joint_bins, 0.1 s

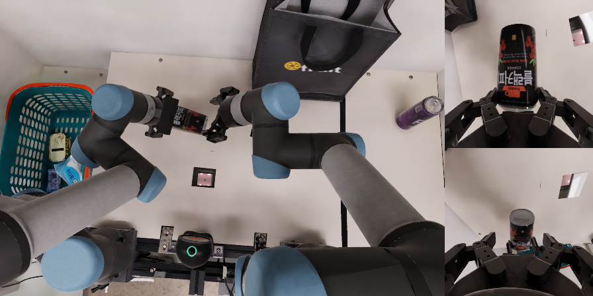R joints -175 -84 138 -155 -57 108, 387 15 163, 10 55 -83, -98 18 0, 82. L joints -215 -85 144 -168 -95 67, 404 136 102, 22 -26 -94, -94 20 -28, 65. Camera 112 -39 1019, 22 2 -98, 7 -100 0

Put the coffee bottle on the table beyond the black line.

128 128 128 128 128 128 246 128 128 128 127 128 128 79
